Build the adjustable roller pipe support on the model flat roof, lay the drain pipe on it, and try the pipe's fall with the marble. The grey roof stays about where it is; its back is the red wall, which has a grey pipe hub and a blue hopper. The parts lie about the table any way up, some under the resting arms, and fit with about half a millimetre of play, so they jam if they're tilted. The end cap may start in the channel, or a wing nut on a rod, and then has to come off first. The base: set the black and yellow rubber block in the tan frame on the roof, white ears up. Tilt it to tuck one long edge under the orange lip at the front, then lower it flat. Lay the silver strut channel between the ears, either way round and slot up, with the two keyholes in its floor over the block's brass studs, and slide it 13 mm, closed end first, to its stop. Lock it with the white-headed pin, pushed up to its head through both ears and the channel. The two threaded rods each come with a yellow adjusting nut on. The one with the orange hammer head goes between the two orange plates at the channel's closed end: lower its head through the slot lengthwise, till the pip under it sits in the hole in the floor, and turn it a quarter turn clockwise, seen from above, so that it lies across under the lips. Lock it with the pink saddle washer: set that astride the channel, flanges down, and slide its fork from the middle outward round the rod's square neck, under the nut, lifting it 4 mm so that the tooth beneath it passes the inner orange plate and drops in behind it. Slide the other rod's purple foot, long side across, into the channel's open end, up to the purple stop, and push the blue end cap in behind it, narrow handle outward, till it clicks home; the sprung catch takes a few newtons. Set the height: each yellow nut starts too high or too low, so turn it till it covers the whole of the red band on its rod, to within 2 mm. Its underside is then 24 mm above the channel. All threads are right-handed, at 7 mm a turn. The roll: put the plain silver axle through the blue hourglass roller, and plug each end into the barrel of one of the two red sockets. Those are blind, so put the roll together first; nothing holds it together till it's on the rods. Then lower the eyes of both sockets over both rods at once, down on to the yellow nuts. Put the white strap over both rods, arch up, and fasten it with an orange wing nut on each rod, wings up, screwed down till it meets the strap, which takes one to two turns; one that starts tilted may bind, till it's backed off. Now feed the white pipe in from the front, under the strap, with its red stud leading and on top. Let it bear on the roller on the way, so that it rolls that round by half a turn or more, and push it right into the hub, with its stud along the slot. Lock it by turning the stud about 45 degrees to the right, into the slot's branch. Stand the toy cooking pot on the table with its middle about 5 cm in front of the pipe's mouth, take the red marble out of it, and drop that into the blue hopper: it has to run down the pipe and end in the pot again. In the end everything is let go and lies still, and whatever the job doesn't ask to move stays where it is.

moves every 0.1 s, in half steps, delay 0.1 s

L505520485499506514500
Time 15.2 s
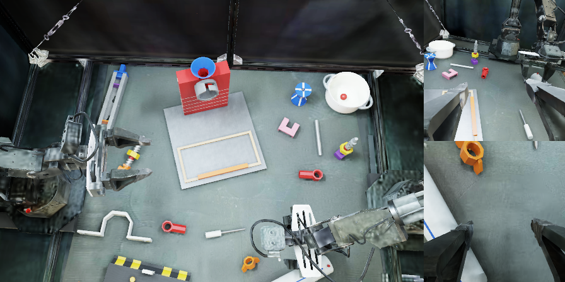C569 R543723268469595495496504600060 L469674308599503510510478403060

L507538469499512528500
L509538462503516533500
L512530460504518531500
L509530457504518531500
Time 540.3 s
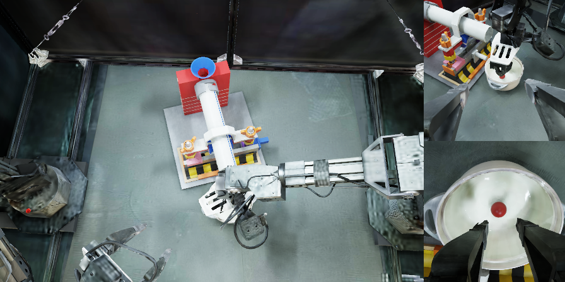C569 R510729296500600501411501454028 L473680268564532570575495434059

R504524502
R504522502499500499500
R503518500
R503518500
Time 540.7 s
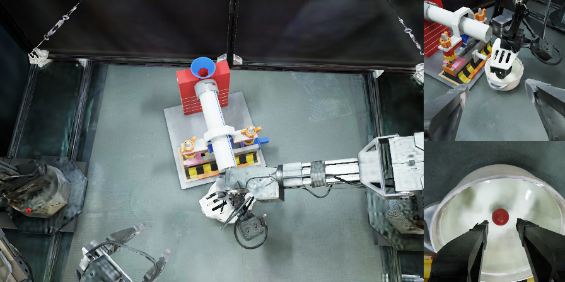C569 R510732296500600500411500454028 L473680268564532570575495434059

R503516500
R501512499
R500512500
R500510500
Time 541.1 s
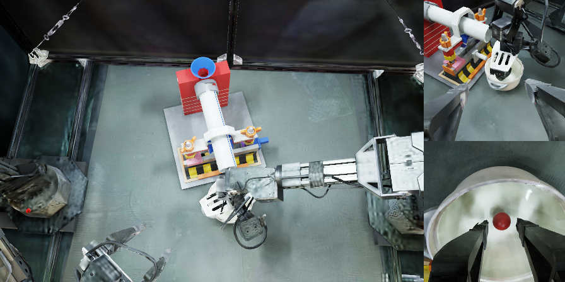C569 R510734296500600500411500454028 L473680268564532570575495434059

R501508499
hold
hold
hold
R501502499500498500480
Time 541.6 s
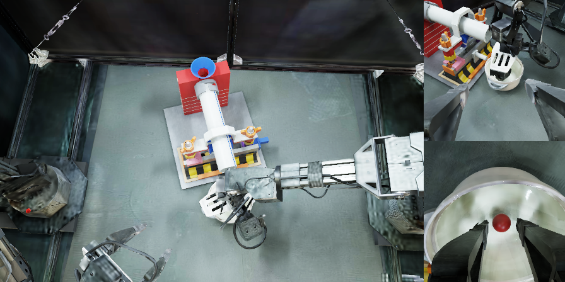C569 R510735296501600500411501454028 L473680268564532570575495434059

R501502499500498500480
R500500500500498500489
R500500500500498500491
R500502500500500500491
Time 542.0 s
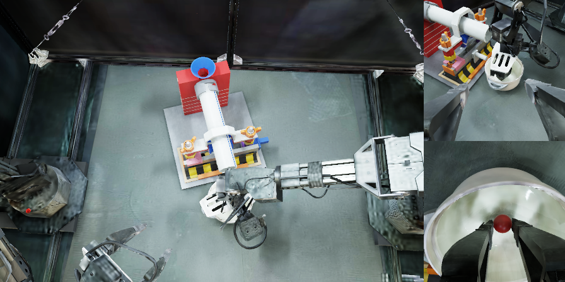C569 R510735296501600500411501454018 L473680268564532570575495434059

R500500500500500500491
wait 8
R494458500
R490414498501500504490
R476386492505498512490
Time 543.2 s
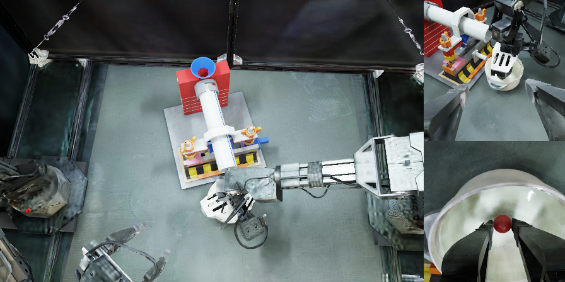C569 R511732296503600500411503454018 L473680268564532570575495434059

R461372487507498520490
R444382489516496526490
R430390488521494532490
R420396507527494532490
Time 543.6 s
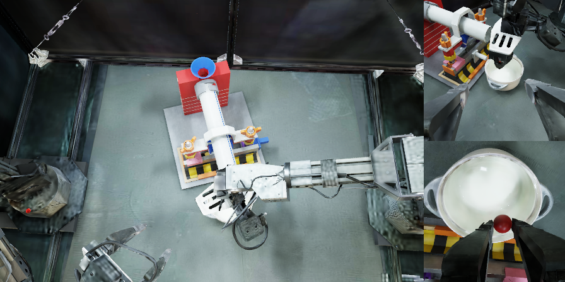C569 R504716296493599508412497452018 L473680268564532570575495434059

R412396525528494531490
R419396557528496528490
R431404579527498524490
R450424585523500517490
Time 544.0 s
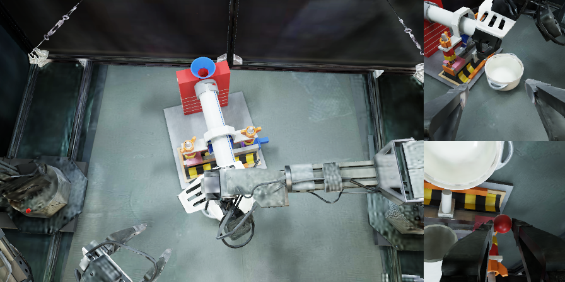C569 R492700303477595523415492448018 L473680268564532570575495434059

R467434589521502514490
R476444581518502511490
R483446580518502511490
R489450580518502511490
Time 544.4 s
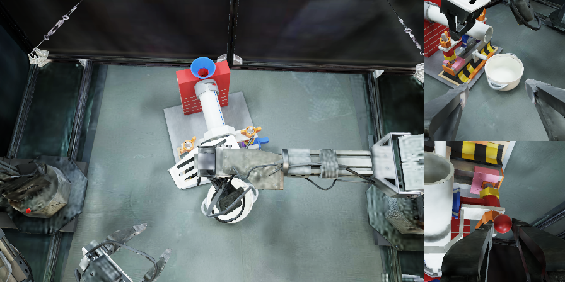C569 R488693317473591533415494448018 L473680268564532570575495434059

R492448583518502511490
R491456562512500511490
R496452561514500512490
R500444565516502512490
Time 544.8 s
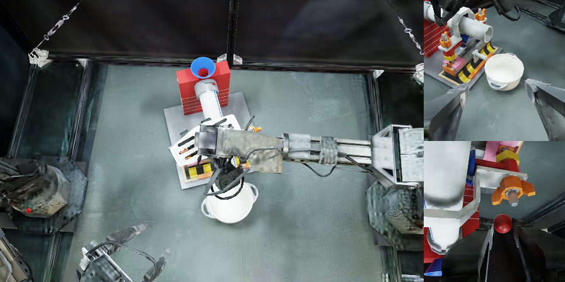C569 R488690328472587540415496448018 L473680268564532570575495434059

R506440581519502512490
R507446561514502509490
R508446563514504509490
R508444568517504509490
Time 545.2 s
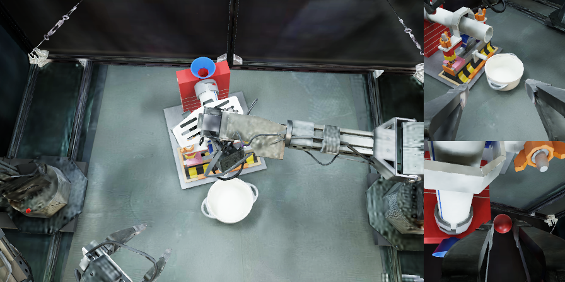C569 R489687339471584546414498449018 L473680268564532570575495434059

R509438581519504512490
R508440563515504511490
R507442564515504511490
R504442570516502512490
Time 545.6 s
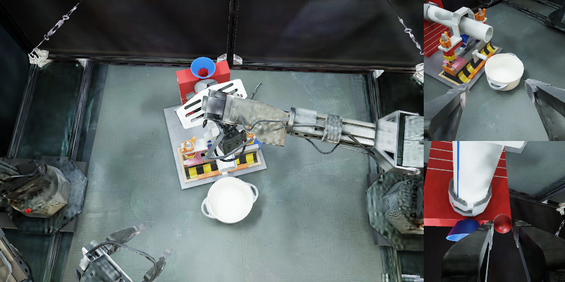C569 R491684350471580553413500451018 L473680268564532570575495434059

R503438578516502515490
R504442570515504513490
R503460557512504511490
R499470544512500508490
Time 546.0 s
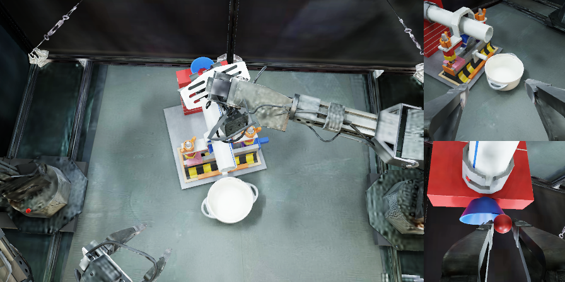C569 R492680362469575559412500453018 L473680268564532570575495434059

R500478538510500508490
R502488536510500505490
R502494526508500503490
R502500517
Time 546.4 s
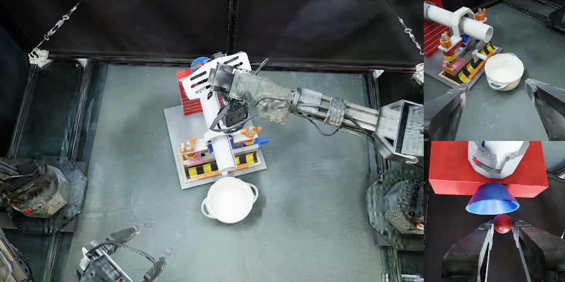C569 R492679366467572561412499453018 L473680268564532570575495434059

R501502510
R498502507
R500504508503502500490
R501502510
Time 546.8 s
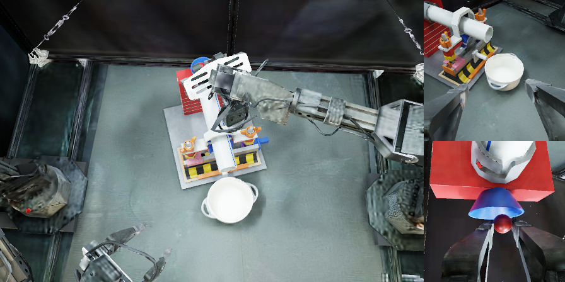C569 R492681367467571562412500453018 L473680268564532570575495434059

R504504510
R501498507
R500492506
R501490507
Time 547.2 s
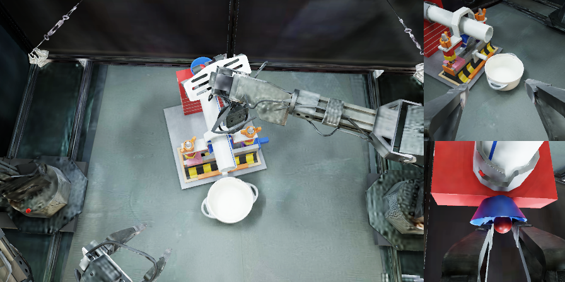C569 R493683367468572562411501453018 L473680268564532570575495434059

R500488508
R500488508
R500488506
R499490501
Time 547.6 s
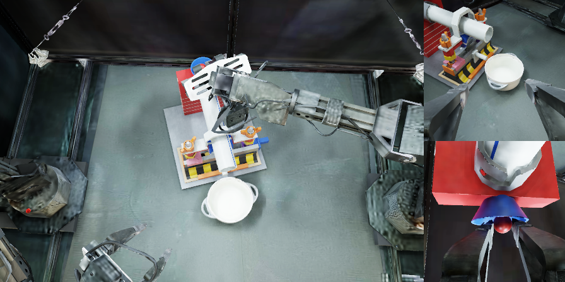C569 R493683368468571563411501454018 L473680268564532570575495434059

R499490501
R499492501
R499494501
R499494501
R497494500
R499494501
hold
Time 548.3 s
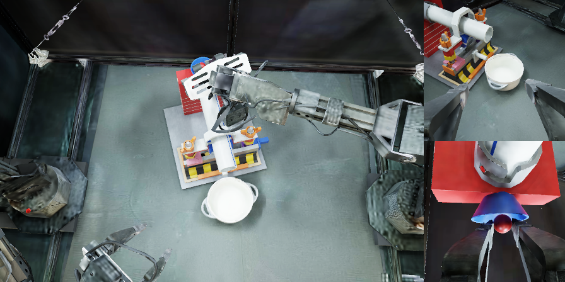C569 R493682368468571563411500454018 L473680268564532570575495434059

hold
hold
hold
R501500499500500500514
R501500499500500500514
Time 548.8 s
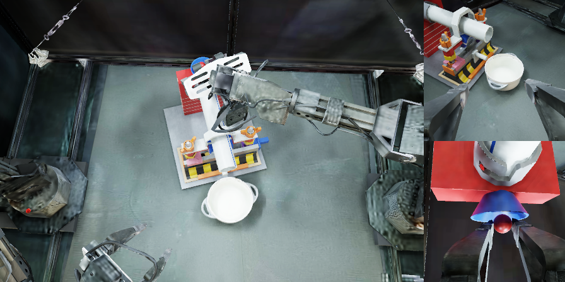C569 R493682368468571563411500454019 L473680268564532570575495434059

R501502499499500499511
hold
hold
hold
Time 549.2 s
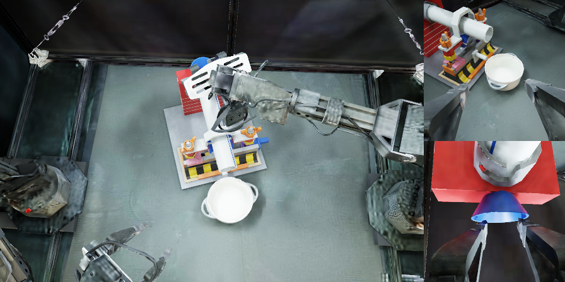C569 R493682368468571563411500454031 L473680268564532570575495434059

hold
hold
hold
R503460492501498504500
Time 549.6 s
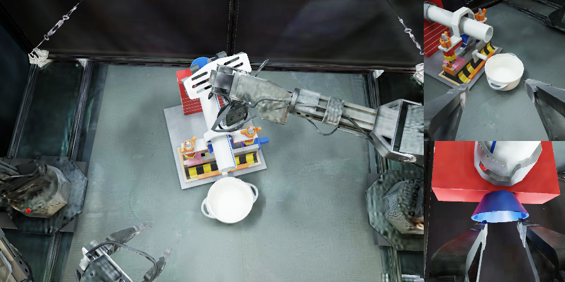C569 R493682368468571563411500454031 L473680268564532570575495434059

R506422483502498509500
R530422467502498509500
R550444454501498504500
R553478452
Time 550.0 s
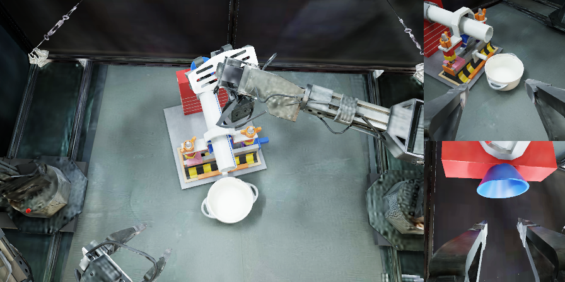C569 R498671366465569563411498454031 L473680268564532570575495434059

R558490450
R559498452
R556498457
R547502463499498499500
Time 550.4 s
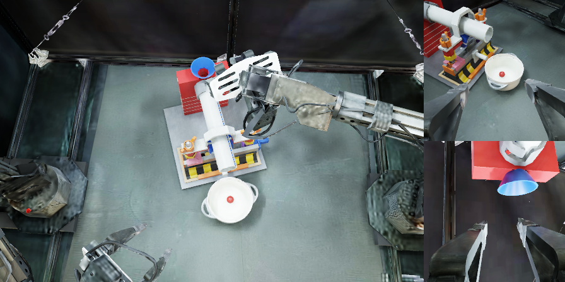C569 R508669359465569563411498454031 L473680268564532570575495434059

R531506472
R525510477499498496500
R522516480
R521516481
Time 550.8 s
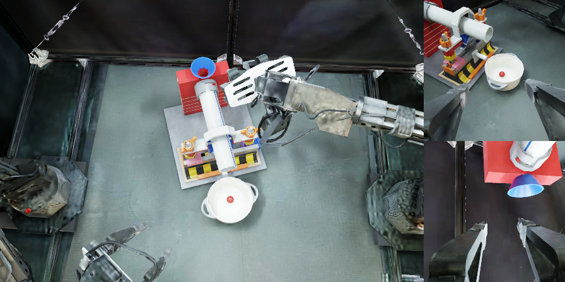C569 R514668357466570563412499453031 L473680268564532570575495434059

R518516481
R516514482497500497500
R515514484
R513518485
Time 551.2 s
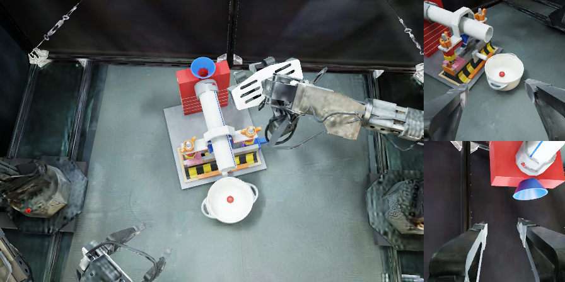C569 R517669356466570563411499454031 L473680268564532570575495434059

R513518485
R509516486
R505514487
R501514489
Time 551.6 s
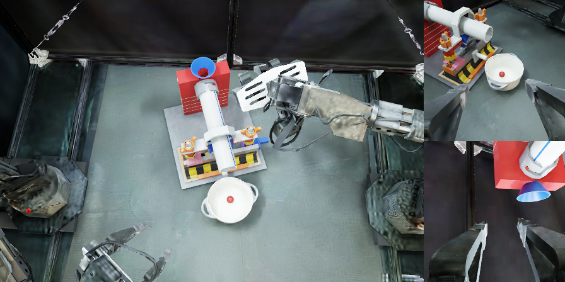C569 R519669355467570563411499454031 L473680268564532570575495434059

R499516490
R499514490
R498514489
R499510493
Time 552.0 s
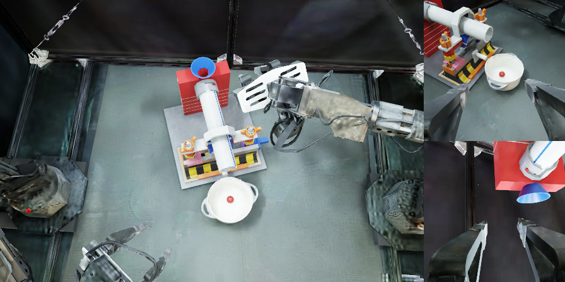C569 R519670354467571563411499454031 L473680268564532570575495434059

R499508496
R499506499
R499504499
hold
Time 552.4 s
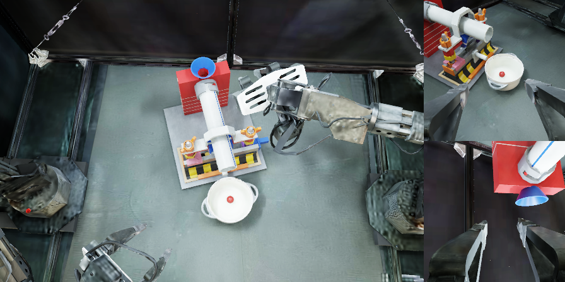C569 R519670354467571562412499453031 L473680268564532570575495434059

hold
hold
hold
hold
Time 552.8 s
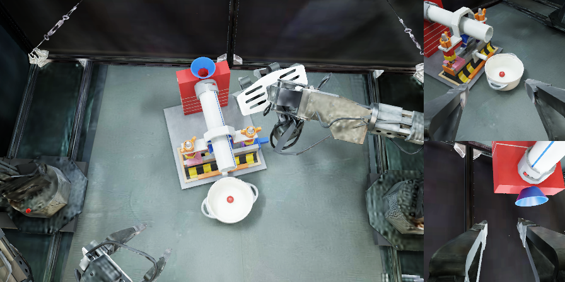C569 R519671353467571562412499453031 L473680268564532570575495434059

hold
hold
hold
hold
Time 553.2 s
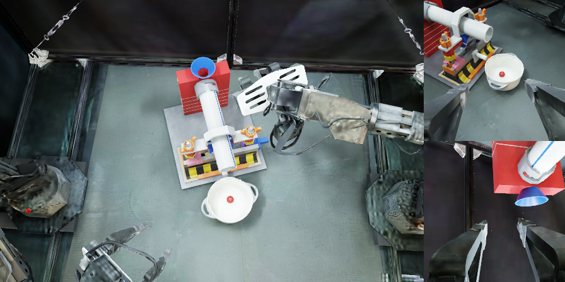C569 R519671353467571562412499453031 L473680268564532570575495434059

hold
hold
hold
hold
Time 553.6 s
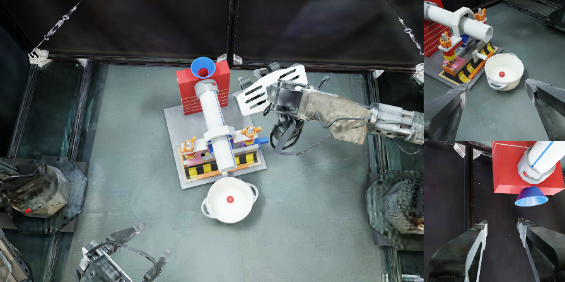C569 R519671353467571562412499453031 L473680268564532570575495434059

done
